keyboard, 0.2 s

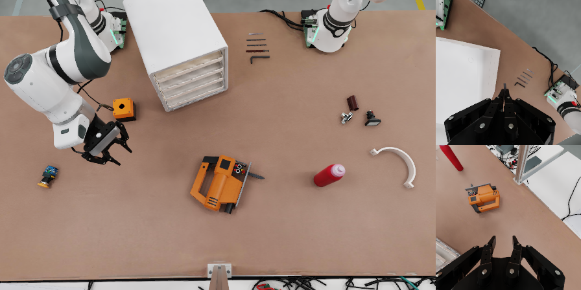R -298 753 236, 30 93 -23, -60 0 -80, 45. L -1 669 881, 12 98 -16, 82 0 57, 6. Camera 1010, -1 94 34, 100 1 0

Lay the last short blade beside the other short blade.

R> x1 L> d30 f39 w20 q11 l1 x6
